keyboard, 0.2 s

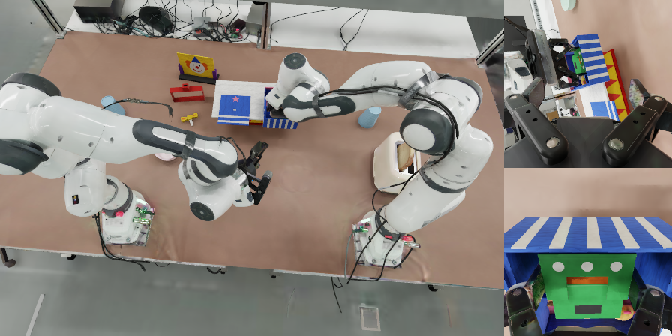R 147 1022 703, 0 99 11, -100 0 4, 72. L 50 882 440, 48 50 72, -27 87 -42, 85. Camera 1190, 2 92 40, 100 -2 0

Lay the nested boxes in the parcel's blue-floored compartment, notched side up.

R> x40
